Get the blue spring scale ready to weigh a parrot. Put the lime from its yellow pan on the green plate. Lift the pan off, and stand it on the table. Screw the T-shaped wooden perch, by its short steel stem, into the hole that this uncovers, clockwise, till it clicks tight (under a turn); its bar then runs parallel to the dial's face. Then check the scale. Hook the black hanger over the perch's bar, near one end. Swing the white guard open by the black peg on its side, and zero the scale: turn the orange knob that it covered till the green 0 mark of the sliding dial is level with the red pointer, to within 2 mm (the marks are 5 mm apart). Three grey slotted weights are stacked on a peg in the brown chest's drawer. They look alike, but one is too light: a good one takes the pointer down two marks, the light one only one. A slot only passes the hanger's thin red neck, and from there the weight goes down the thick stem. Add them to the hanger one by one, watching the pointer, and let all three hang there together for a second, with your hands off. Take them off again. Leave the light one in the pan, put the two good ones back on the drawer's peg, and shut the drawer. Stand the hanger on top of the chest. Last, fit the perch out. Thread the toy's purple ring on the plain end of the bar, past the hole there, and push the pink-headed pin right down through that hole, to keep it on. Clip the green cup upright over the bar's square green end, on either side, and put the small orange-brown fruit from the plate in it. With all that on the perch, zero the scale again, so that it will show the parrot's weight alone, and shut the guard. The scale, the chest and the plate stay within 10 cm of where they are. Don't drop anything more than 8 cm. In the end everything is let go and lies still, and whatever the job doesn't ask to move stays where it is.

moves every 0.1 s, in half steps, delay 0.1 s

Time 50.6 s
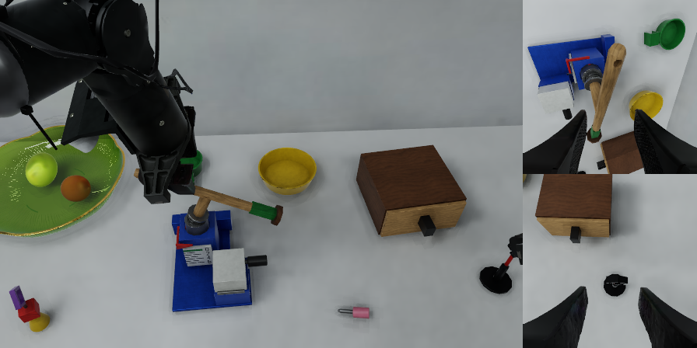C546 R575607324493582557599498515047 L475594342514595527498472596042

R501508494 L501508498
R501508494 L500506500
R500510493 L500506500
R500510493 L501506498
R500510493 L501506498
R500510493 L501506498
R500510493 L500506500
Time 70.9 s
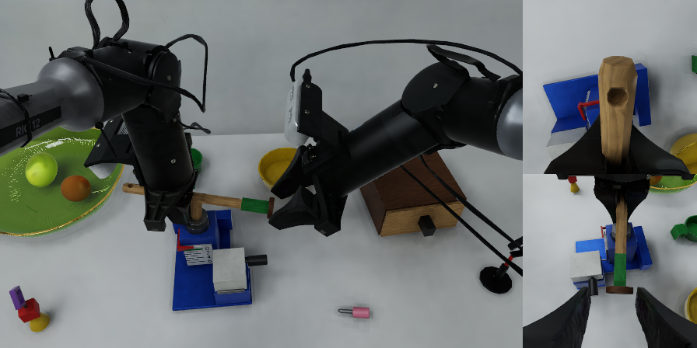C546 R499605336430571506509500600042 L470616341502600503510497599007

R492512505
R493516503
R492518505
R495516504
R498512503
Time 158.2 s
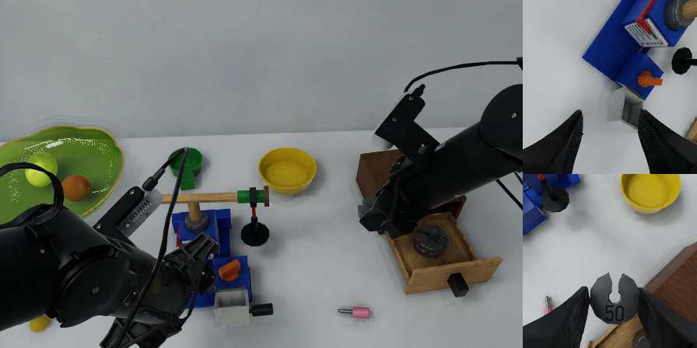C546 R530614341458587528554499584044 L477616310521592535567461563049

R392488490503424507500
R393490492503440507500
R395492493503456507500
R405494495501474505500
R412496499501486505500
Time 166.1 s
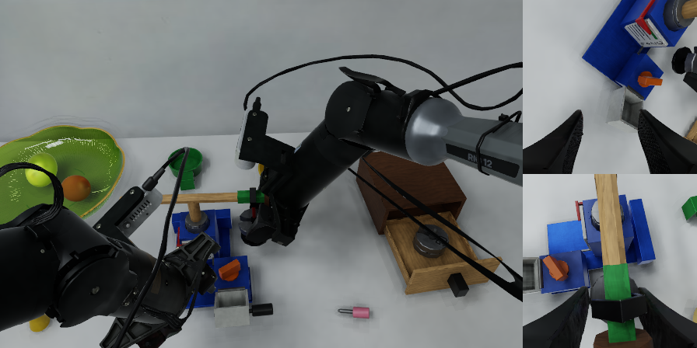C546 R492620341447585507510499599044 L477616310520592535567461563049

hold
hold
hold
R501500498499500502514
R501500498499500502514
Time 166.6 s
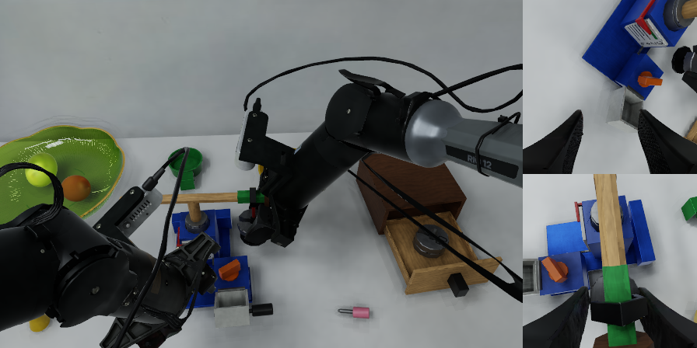C546 R492620341446584507510499599045 L477616310520592535567461563049

R500500500500500500509
hold
hold
hold
R543480498499504497500
R582462495499506497500
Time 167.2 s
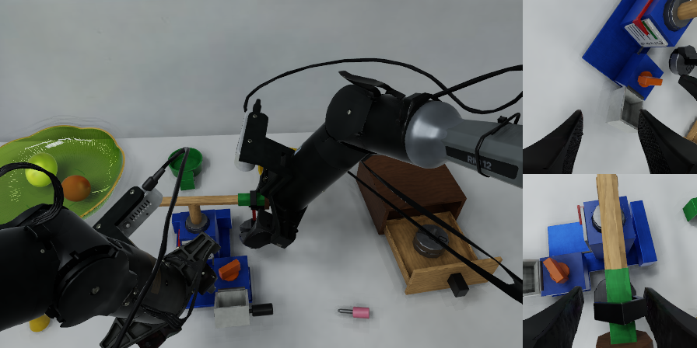C546 R492620341446584506510499599055 L477616310520592535567461563049

R603456496497524493500
R603456498496540491500
R592466499494556490500
R586474500494564490500
R586478507498568492500
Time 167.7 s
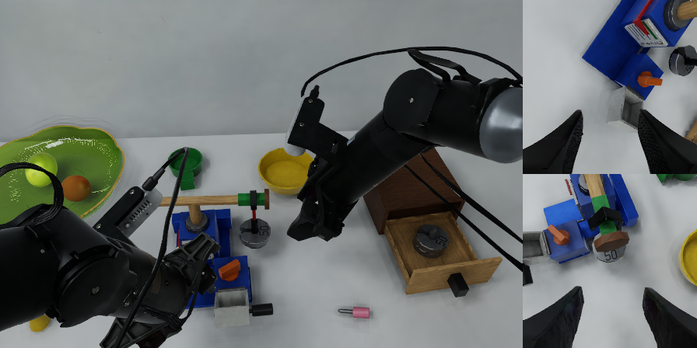C546 R509614339453587515532501595055 L477616310520592535567461563049

R591478507500570493500
R598482507499570495500
R605484507499570495500
R615492506498570496500
R622498505499570497500
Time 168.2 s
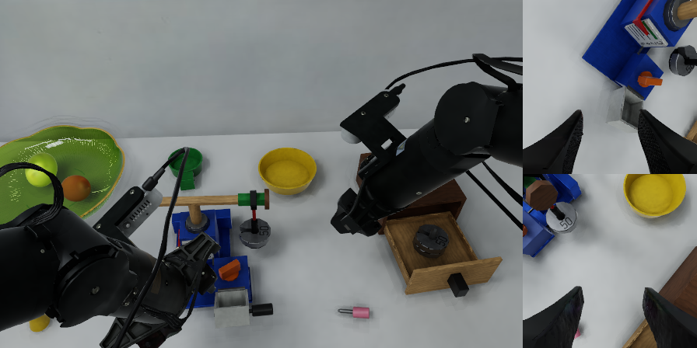C546 R526611340468590531572501570055 L477616310520592535567461563049

R630502505499570497500
R633504502502570497500
R615532503504558498500
R593558504505546499500
R555546505505526499500
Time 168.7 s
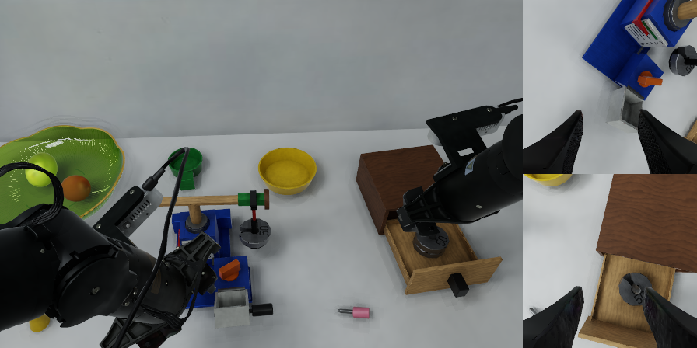C546 R550615339486591540595501531055 L477616310520592535567461563049

R529524506503512499500
R514506508
R510500506
R509500505
R509500505
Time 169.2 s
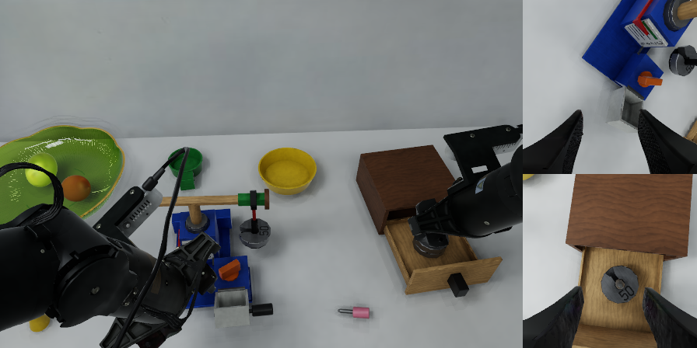C546 R554620340490590542597501523055 L477616310520592535567461563049

R509500505
R507500504
R507500504
R507500504
R507500504
R507500504
R507500504
R507500504
R505500503
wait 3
R501512505505486499500
R501526510509474501500
R499526509508476502500
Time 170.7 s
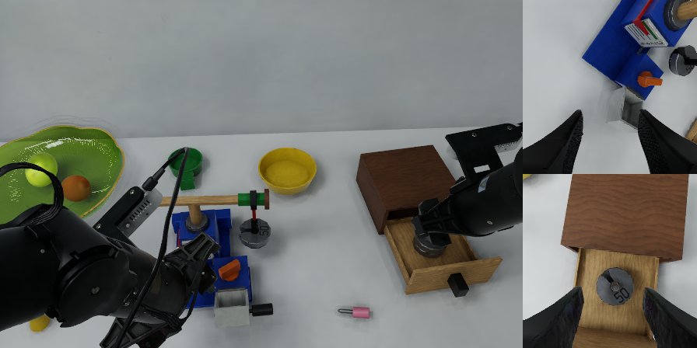C546 R555621341489590543596499527055 L477616310520592535567461563049

R497526505505482503500
R496522502502490504500
R499524502503492502500
R498522499501494503500
R498520499
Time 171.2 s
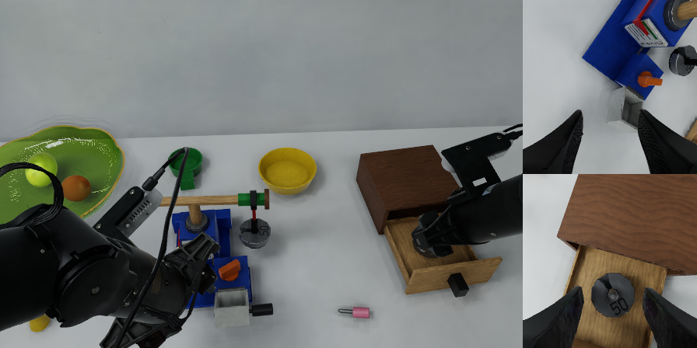C546 R555626342483588545592498539055 L477616310520592535567461563049

R498518499
R498518499
R499516497
R498512496
R498508496
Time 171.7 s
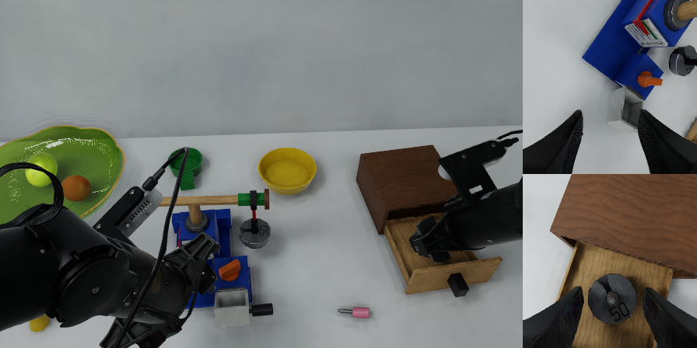C546 R555629342482588545591498540055 L477616310520592535567461563049

R498504496
R498502496
R499502495
R498502496
R498502496
R498502496
R498502496
R498502496
R499502495
R498502496
R498502496
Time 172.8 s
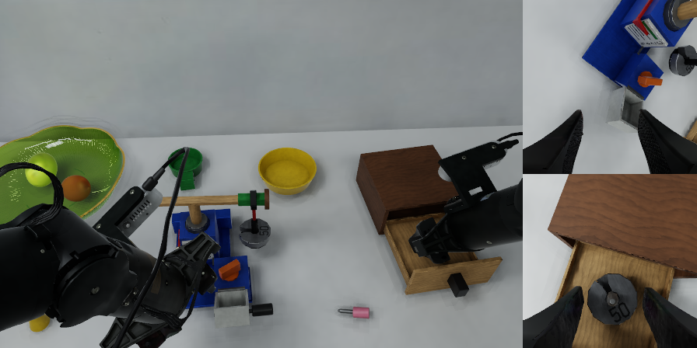C546 R555629342482588545592499540055 L477616310520592535567461563049

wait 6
R498500499500500500495
R498500499500500500495
R498500499500500500492
R498500499500500500492
R498500499500500500492
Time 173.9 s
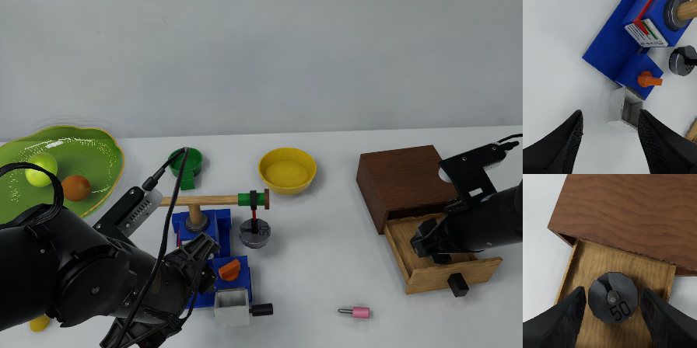C546 R555630342482588544592499539049 L477616310520592535567461563049

R498500499500500500492
R500500500500500500492
R500500500500500500492
R500498500500500500495
R500498500500500500495
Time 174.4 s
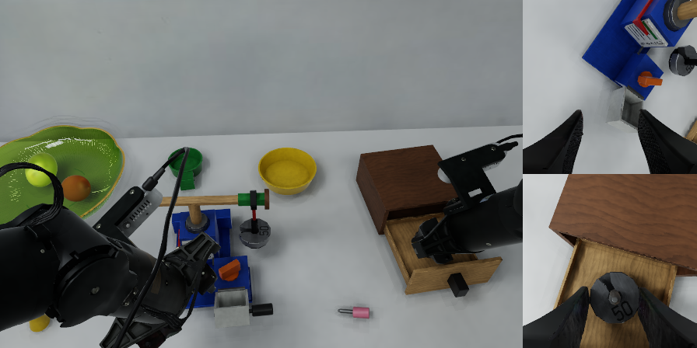C546 R555630342482588544592499540044 L477616310520592535567461563049

R500478500500500500506
R500456500
R493438500
R486424503
R451422508503492499500
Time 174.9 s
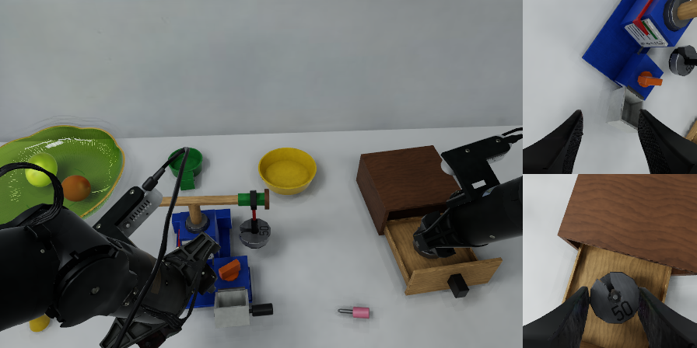C546 R555625341482588543592500538044 L477616310520592535567461563049

R418422512503486499500
R400438515502468497500
R400456515500454496500
R406476514501440494500
R410490511500434496500
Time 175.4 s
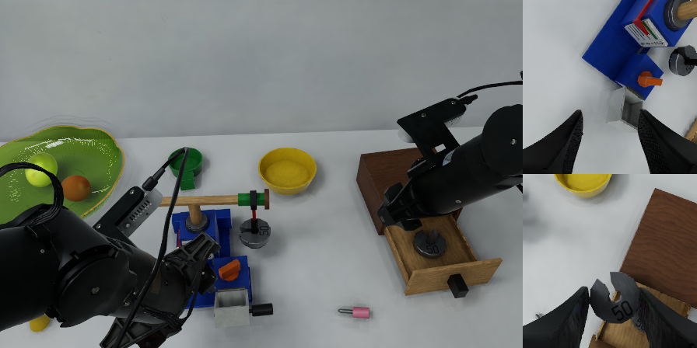C546 R539614343476589539584500554044 L477616310520592535567461563049

R408492510501432498500
R406490509502430501500
R400488508505430503500
R392490506507432504500
R400492501506448506500
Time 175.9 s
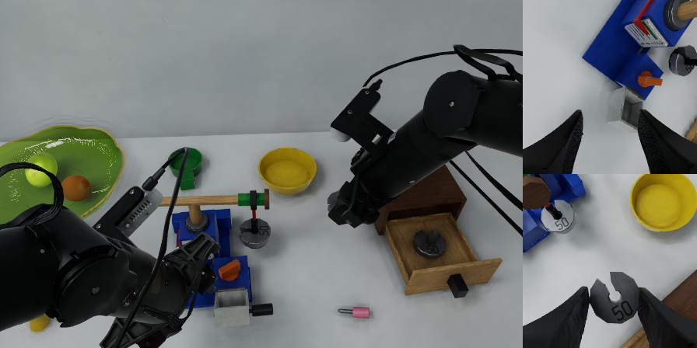C546 R520615345462589524552500585044 L477616310520592535567461563049

R407494496504466505500
R421494493504482505500
R426494491503492502500
R451492496
R473490503
